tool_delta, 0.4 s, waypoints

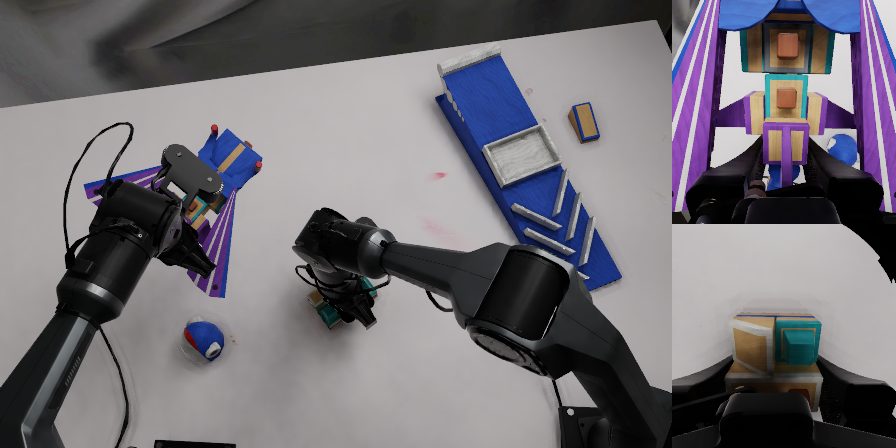R -71 824 252, 1 100 1, 58 0 -81, 63. L -292 630 286, -26 91 33, 73 41 -55, 31. Camera 843, -9 91 41, 99 10 0

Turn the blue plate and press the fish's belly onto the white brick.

R498500496500498501459 L500500500500500500469
